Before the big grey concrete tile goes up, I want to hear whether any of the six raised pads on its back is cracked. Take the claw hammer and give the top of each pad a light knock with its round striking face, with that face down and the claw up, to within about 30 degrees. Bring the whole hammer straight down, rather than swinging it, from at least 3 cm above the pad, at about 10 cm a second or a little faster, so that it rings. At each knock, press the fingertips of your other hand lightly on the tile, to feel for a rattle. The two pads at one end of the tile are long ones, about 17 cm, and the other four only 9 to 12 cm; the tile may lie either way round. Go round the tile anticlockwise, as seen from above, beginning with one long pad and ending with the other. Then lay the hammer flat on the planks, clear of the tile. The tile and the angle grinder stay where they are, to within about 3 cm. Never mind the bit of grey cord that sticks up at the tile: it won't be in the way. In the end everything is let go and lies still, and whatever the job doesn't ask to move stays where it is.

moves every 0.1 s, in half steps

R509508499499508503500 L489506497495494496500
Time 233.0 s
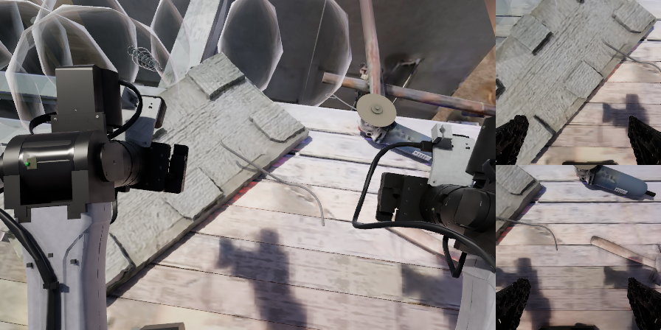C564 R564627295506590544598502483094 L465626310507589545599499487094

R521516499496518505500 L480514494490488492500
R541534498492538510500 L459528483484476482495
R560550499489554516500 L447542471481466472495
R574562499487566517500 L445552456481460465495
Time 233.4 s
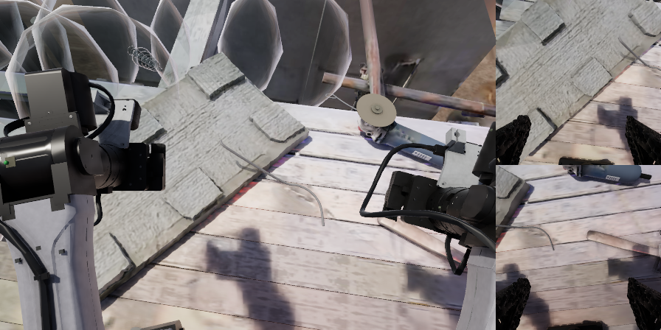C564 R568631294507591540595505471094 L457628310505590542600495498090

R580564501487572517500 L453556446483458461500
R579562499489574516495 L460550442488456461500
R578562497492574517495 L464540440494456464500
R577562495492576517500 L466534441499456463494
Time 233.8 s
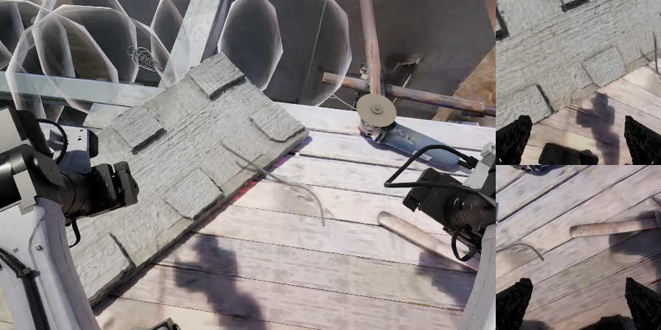C564 R582642294511595528576511436090 L443640300510593534593479529086

R577562495492576517500 L466534444500456465494
R577566495490576515500 L465536446500454465494
R576570491489576516500 L465538446500454465500
R577574488489576516500 L463540447502452464500
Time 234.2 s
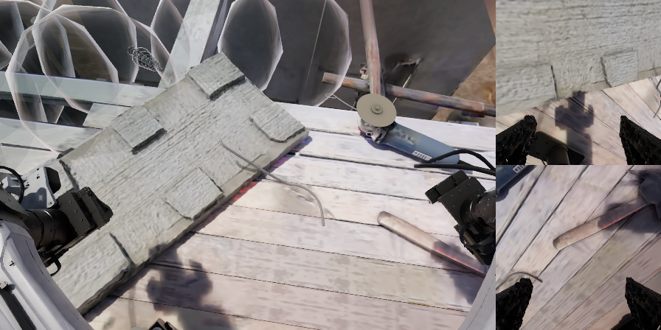C564 R594652293510598519547512412090 L432648290514593534578468554079

R578578486488578514500 L461542447503450463500
R577580484489578513494 L459546448503450463495
R576580482489578513494 L457552449503450463495
R571576482489578513500 L460550454504452465495
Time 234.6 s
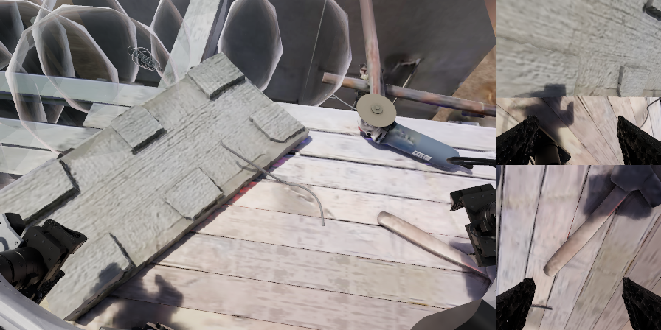C564 R606665291507599510511509401085 L422656279517591538552459575074

R568570482488578514500 L461548456505454466500
R566562486489578513500 L465544458506456468500
R567554487490578511500 L464544456506456468500
R559562485492574510500 L463546455506452468494
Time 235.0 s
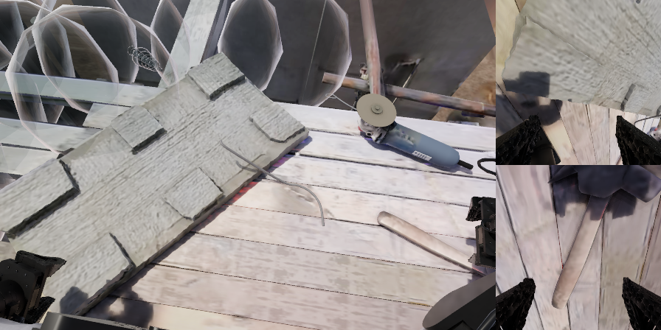C564 R616676290502600504474504404085 L413665269519589541526455585071

R550574482492568510500 L461548451508450467494
R532568483492550507500 L473538463508458471495
R519558489493532504500 L483528475509468476500
R505536492495518503500 L500512496508482483500
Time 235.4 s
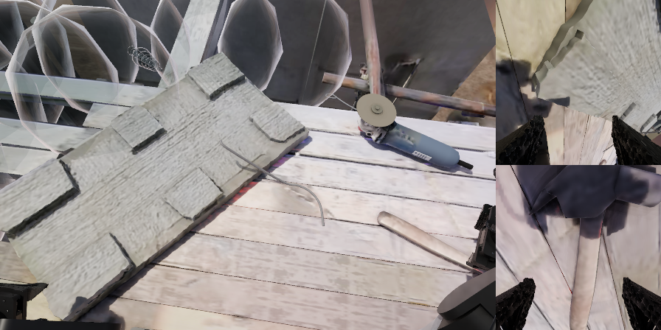C564 R622685288500600502454502411085 L406671261518587545505453588065

R498526489493512504500 L508502505508488486500
R494520487493508504500 L512498509509492488500
R491518485492506507500 L515496510509494488500
R490518483492506507500 L515496510509494488500
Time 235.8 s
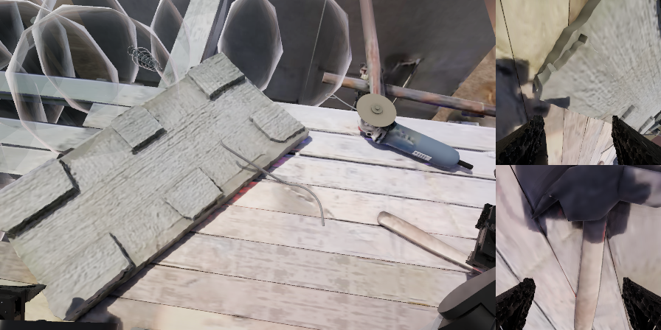C564 R623686289501600503451503413085 L405672260518587546502453588065

R490518483492504507500 L515496510509494488500
R491516485492504507500 L515498510507496489500
R494510487493502504500 L516498507505498490500
R495504489495502503500 L516498504502498492500
